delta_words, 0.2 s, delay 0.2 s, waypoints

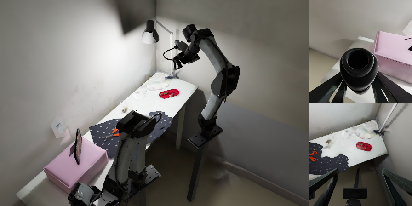R 153 664 1048, -29 88 37, 79 0 61, 98. L -316 887 396, -90 37 23, 22 -7 97, 49. Camera 982, 0 67 74, 100 0 0

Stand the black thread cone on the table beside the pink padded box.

R right 0 L left 4 down 30 tipnear 2 tipleft 2 close 10
